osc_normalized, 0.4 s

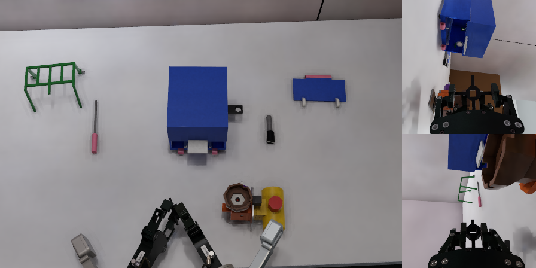R 429 -17 86, 91 41 -13, -7 -16 -98, 21. L 429 9 82, 85 -53 3, 7 16 99, 55. Camera 114 -25 1039, 45 -4 -89, -9 -100 0

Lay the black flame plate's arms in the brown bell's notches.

[0.001, 0.000, -0.002, 0.001, -0.003, -0.004, 1.00, -0.001, -0.004, 0.002, 0.002, 0.000, -0.005, -1.00]
